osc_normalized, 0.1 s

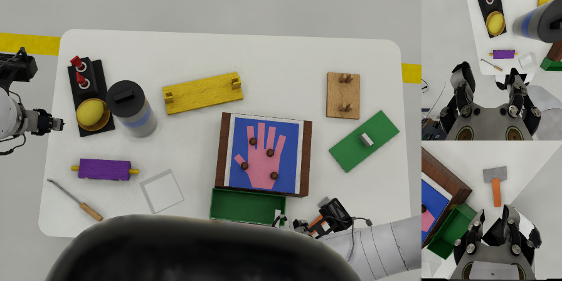R 173 -250 81, 30 -33 -89, -77 -64 -2, 39. L 344 357 291, 18 0 -98, 1 -100 0, 77. Camera 170 -9 1092, 20 2 -98, 8 -100 0

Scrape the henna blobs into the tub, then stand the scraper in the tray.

[-0.002, -0.013, -0.012, -0.012, -0.006, 0.027, 0.35, 0.000, 0.000, 0.000, 0.000, 0.000, 0.000, -0.28]
